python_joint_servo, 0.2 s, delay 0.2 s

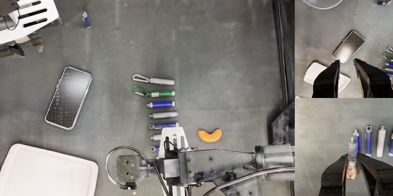R joints 7 11 19 5 59 2, -55 -99 64, -8 -2 -100, 100 3 -8, 12. L joints 31 -3 9 1 84 -83, 167 183 201, 0 2 -100, 37 -93 -1, 25. Camera -3 1 701, 16 -7 -98, 0 -100 7
right.servo_j([0.114, 0.189, 0.339, 0.092, 1.037, 0.043])
right.gripper.move(0.012)
left.servo_j([0.539, -0.053, 0.161, 0.021, 1.466, -1.448])
left.gripper.move(0.025)

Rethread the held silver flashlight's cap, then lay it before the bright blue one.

right.servo_j([0.182, 0.368, 0.182, 0.043, 1.254, 0.091])
right.gripper.move(0.000)
left.gripper.move(0.026)
